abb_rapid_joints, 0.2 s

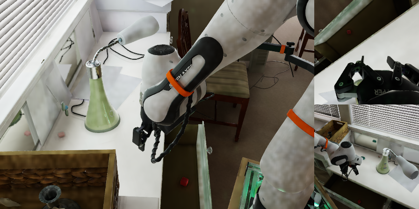R joints -21 -9 10 -158 6 156 0, 406 -77 95, 10 2 -99, 28 96 4, 75. Camera 117 539 785, 31 -72 -62, -92 -39 0
MoveAbsJ [-21.1,-8.8,10.5,-158.3,6.4,155.9,0.2], vmax, fine, tool0;
g_MoveTo 74.6;

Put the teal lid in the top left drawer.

MoveAbsJ [-21.6,-2.0,14.3,-151.3,-0.9,155.9,16.5], vmax, fine, tool0;
g_MoveTo 73.9;
